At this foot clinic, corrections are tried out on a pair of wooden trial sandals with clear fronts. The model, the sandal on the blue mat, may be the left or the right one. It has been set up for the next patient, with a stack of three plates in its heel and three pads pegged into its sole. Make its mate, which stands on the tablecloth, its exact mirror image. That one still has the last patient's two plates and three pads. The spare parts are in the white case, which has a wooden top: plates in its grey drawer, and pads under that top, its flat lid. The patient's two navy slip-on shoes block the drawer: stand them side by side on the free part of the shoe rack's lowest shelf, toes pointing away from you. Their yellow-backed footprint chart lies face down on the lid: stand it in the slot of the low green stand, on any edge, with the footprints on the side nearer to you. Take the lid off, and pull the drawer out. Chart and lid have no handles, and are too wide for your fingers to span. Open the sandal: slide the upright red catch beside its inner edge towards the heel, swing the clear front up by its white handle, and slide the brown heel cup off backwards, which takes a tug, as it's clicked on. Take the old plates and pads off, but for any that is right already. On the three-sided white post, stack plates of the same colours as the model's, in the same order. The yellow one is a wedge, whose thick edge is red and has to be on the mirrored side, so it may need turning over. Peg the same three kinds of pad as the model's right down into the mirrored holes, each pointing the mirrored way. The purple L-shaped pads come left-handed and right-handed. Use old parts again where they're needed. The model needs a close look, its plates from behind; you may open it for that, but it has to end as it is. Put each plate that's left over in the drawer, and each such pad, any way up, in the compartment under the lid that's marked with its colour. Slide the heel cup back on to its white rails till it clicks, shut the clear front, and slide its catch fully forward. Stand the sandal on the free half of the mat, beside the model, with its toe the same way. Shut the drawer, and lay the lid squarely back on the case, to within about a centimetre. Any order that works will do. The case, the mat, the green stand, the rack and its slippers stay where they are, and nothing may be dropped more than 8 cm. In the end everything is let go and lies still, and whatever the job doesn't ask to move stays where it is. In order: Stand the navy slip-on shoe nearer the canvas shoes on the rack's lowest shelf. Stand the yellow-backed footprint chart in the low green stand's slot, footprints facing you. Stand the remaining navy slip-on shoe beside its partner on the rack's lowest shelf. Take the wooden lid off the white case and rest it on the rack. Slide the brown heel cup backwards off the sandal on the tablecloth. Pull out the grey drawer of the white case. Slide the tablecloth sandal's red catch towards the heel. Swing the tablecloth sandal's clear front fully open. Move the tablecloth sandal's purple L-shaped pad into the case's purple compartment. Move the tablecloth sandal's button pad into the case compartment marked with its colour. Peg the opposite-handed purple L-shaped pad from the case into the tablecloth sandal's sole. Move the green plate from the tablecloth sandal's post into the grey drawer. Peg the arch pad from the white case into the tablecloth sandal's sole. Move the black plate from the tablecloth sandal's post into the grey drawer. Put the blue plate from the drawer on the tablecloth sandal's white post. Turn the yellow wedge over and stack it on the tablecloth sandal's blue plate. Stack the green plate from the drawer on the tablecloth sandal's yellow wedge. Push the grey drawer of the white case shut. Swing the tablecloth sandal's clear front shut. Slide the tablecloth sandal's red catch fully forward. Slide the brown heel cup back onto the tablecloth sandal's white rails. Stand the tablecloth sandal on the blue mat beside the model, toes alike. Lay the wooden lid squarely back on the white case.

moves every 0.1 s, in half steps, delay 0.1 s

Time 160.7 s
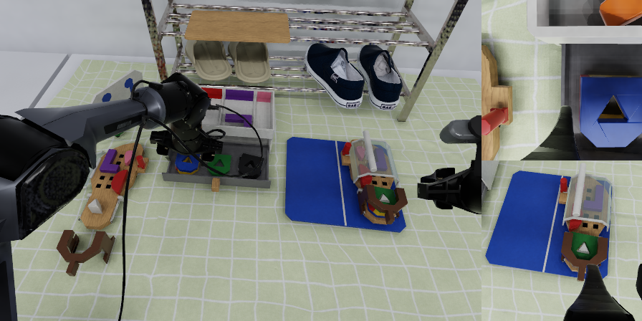C551 R577596320497577564600501504031 L471635362487597522599515494067

L502504500
hold
hold
hold
L500500500500500500460
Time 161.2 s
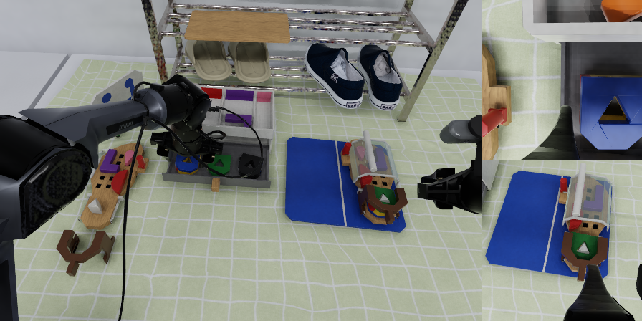C551 R577596320497577564600501504031 L471636361487597521599515494067

L500500502500500500460
L500500502500500500460
L500500500500500500460
L500498500500500500460
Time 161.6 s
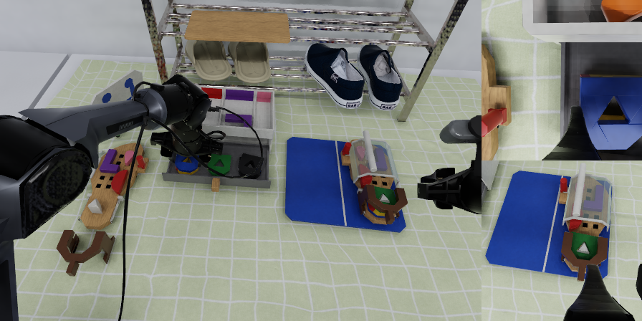C551 R577596320497577564600501504031 L471636361487597521599515494051

L500500500500500500460
L500478500
L500456500
L482432493
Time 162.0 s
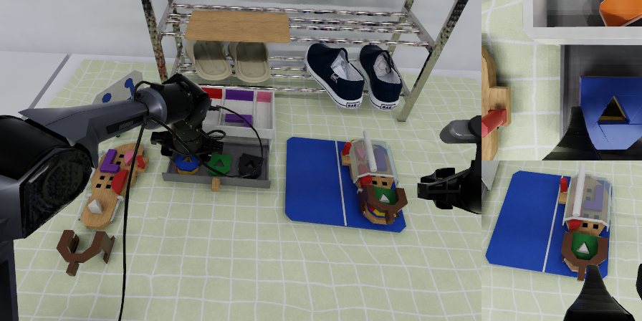C551 R577596320497577564600501504031 L471635362487597522599515494051

L463416482496502498490
L420432465494504494490
L385456451489506491490
L366484430489506489490
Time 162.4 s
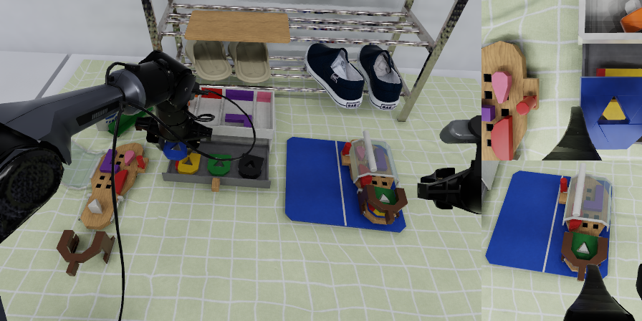C551 R577596320497577564600501504031 L463624360488597521599513493051

L369498419491506488490
L382504407497506486490
L392506400501506486490
L410512401505504488490
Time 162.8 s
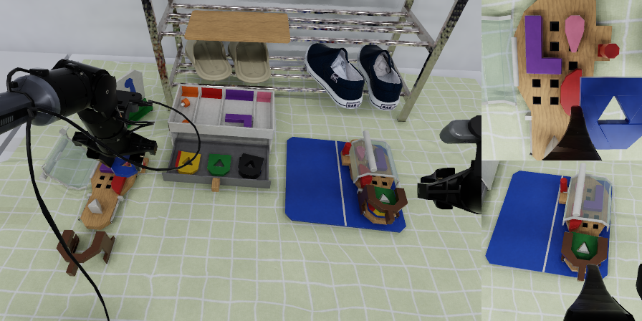C551 R577596320497577564600501504031 L441624346495599515599506492051

L424516406505502490490
L454528437506502494490
L478538463506502496490
L495526486504502498490
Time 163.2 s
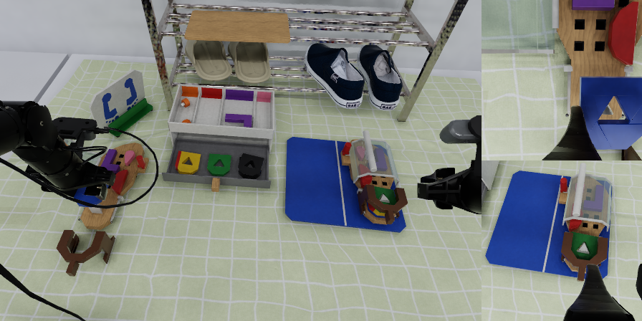C551 R577596320497577564600501504031 L428627331500599516600502491051

L502510496
hold
hold
L502500496
